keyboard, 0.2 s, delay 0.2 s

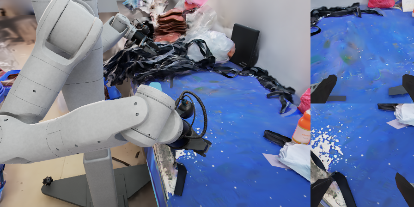R 106 425 468, 47 72 51, 75 -3 -66, 82. L 16 417 1206, 82 55 -11, -13 0 -99, 82. Camera 683, 0 54 84, 100 0 0

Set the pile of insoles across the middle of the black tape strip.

R> d7 r2 w54 k9 q13 j6
